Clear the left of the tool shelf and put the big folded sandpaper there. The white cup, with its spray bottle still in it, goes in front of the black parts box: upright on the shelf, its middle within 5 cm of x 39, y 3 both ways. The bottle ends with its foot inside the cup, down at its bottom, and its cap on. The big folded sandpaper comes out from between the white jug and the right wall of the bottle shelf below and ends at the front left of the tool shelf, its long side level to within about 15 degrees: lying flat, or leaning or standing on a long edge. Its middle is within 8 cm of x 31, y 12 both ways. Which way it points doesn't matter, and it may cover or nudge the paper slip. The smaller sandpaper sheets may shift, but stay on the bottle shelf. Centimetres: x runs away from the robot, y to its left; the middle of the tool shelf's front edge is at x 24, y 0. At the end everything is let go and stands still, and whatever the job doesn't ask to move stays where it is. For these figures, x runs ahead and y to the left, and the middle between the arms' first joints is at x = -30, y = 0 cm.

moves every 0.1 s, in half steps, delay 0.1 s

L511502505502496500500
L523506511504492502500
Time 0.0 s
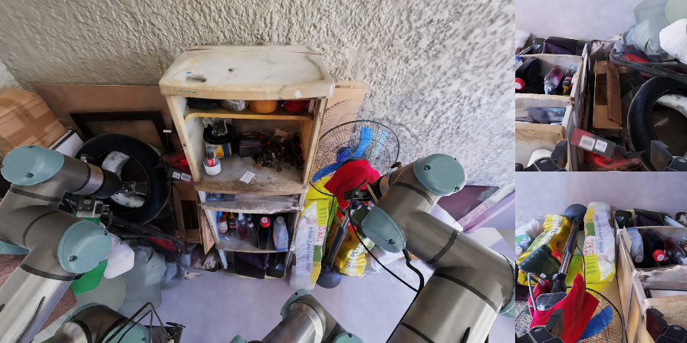C545 R583635353504588548400501507087 L399634362503587549400500505087

L551512527508482503500
L576518538511472505500
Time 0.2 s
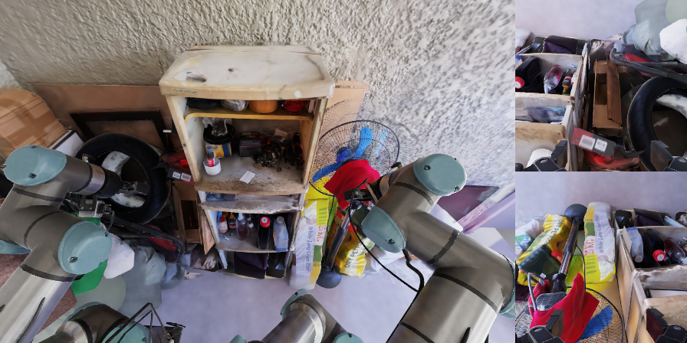C545 R583635353504588548400501507087 L400635362502587550400500504087

L610528556517458506500
L638534570523448509500
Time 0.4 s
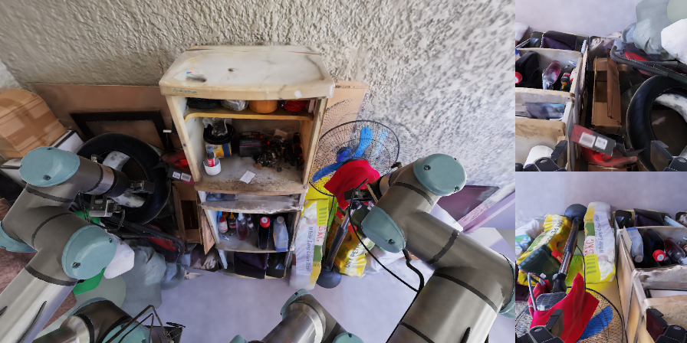C545 R583635353504588548400501507087 L404636365498586551400499499087

L661540581527440511500
L677542587531434512500
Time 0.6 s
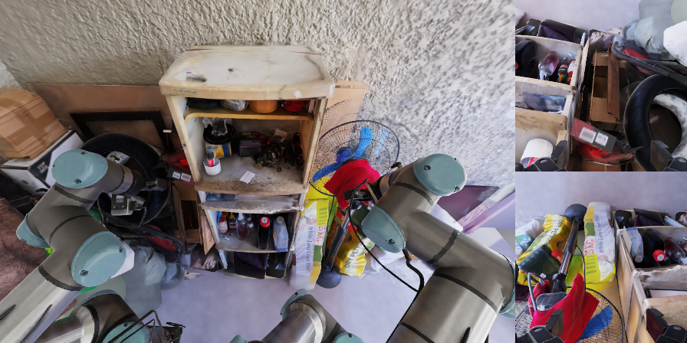C545 R583635353504588548400501507087 L414638370489583554401497485087

L686542590533432512500
L690540592533430512500
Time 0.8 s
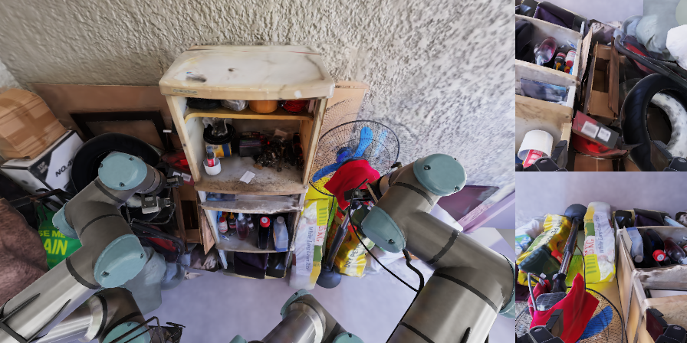C545 R583635353504588548400501507087 L421641374481581556403495474087

L687544598534428514500
L682548606534428516500
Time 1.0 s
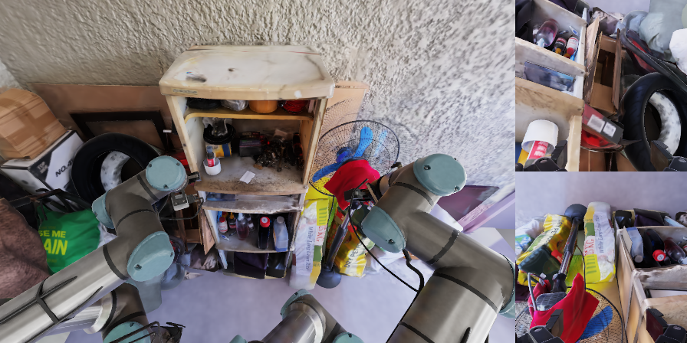C545 R583635353504588548400501507087 L432643380471576558408495460087

L666556622534426518500
L650564636532424520500
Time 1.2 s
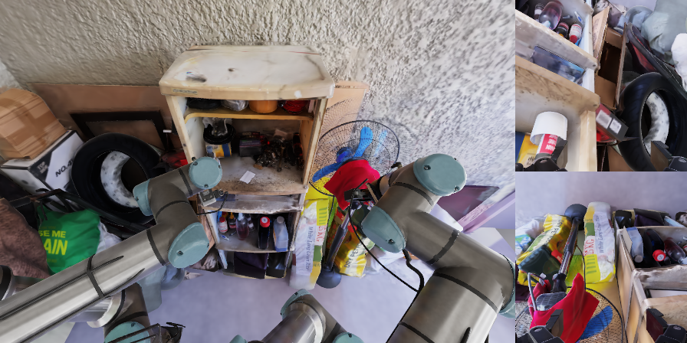C545 R583635353504588548400501507087 L446646388456570556418495443087

L620574652529422522500
L596580665528422522500
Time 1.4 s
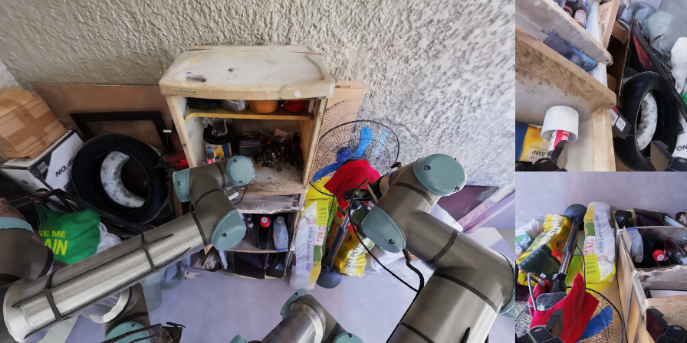C545 R583635353504588548400501507087 L452649394448566554426496433087

L562578661524430521500
L537574652520438521500
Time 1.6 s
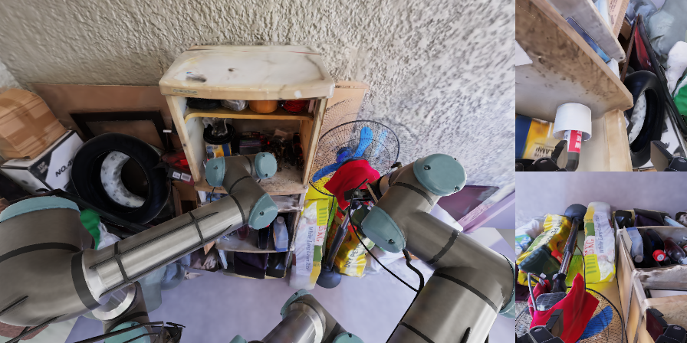C545 R583635353504588548400501507087 L459653403437561548438497422087

L517562623514452516500
L506550596510464513500
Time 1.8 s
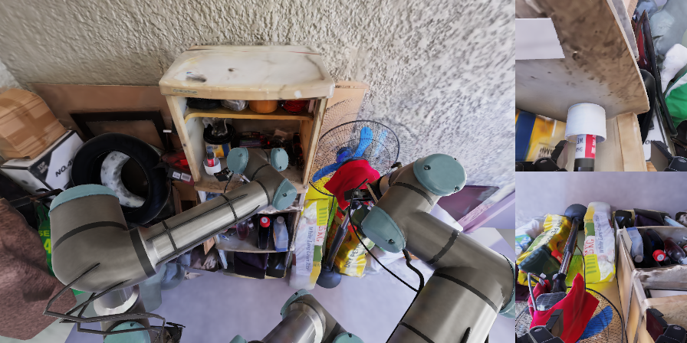C545 R583635353504588548400501507087 L462658413428556541449498414087

L500534563507476509500
L499520538503486506500
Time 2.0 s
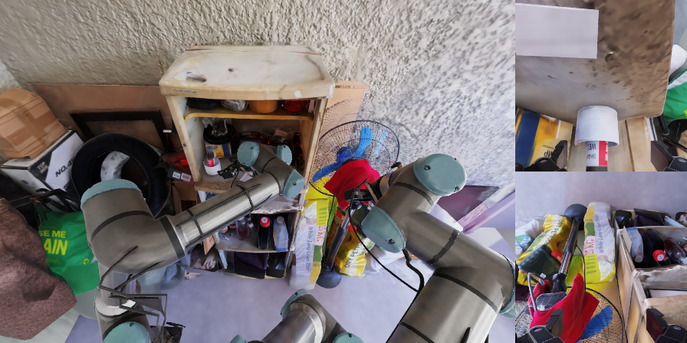C545 R583635353504588548400501507087 L462661419423553536457499410087

L499510522502492502500
L498506512
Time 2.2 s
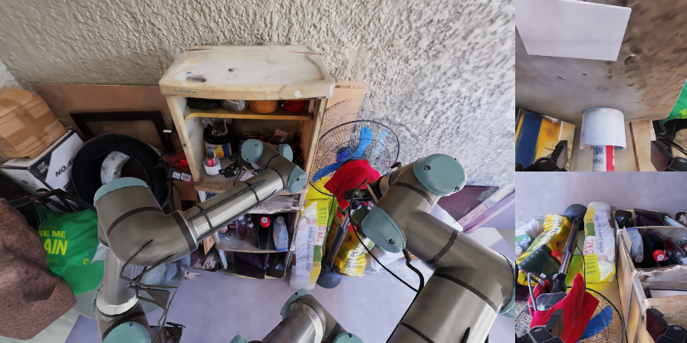C545 R583635353504588548400501507087 L462662422421551534460499408087

L499502506
hold
